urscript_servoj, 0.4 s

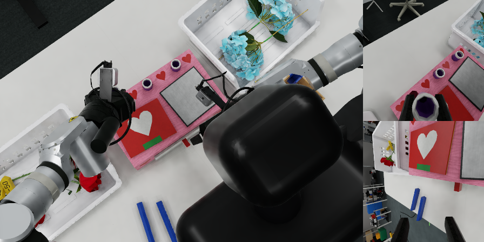R joints -46 -64 74 -129 -23 28 6, 216 -29 199, 22 69 -69, 6 -72 -70, 48. L joints -95 65 -103 -105 36 16 25, 433 86 243, 43 -51 -74, -67 -73 12, 28. Camera 104 121 1354, 15 -11 -98, -60 -80 0
servoj([-0.7944, -1.1255, 1.2835, -2.2492, -0.4068, 0.4927, 0.0965]) # right
rq_move(120) # right
servoj([-1.6517, 1.1400, -1.8004, -1.8277, 0.6326, 0.2805, 0.4285]) # left
rq_move(177) # left

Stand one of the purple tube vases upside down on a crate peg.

servoj([-0.8282, -1.2714, 1.3643, -2.1502, -0.4860, 0.0465, 0.0407]) # right
servoj([-1.7976, 1.1652, -1.9495, -1.8458, 1.0407, 0.0862, 0.4961]) # left
rq_move(255) # left
